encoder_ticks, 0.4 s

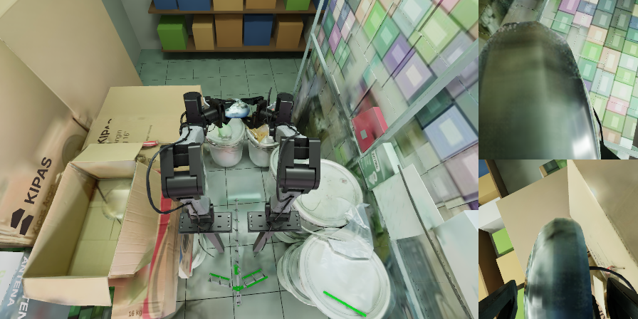R joints -4 91 49 21 -58 95, 408 -22 360, 56 81 -19, -41 7 -91, 72. L joints 3 87 50 16 56 -88, 402 21 374, 57 -79 -20, 33 0 94, 40. Camera -188 13 994, 49 -2 -87, -2 -100 1
2000,3078,2603,2291,1390,3127,72,2088,3039,2613,2236,2685,1046,40

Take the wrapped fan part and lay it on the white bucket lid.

2012,3079,2607,2298,1414,3142,72,2088,3039,2613,2236,2685,1046,0
